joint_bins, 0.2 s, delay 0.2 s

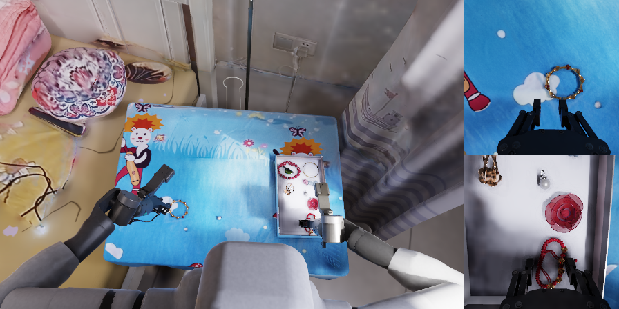R joints 38 62 -81 -111 106 24 -52, 332 -234 184, 31 2 -95, 7 -100 0, 44. L joints 1 71 28 -117 -65 49 6, 347 273 251, 35 -21 -91, -52 -85 0, 24. Camera 6 32 1410, 42 2 -91, 6 -100 1

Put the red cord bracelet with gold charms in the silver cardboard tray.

128 128 128 128 127 127 128 163 128 128 128 128 128 128 128 85
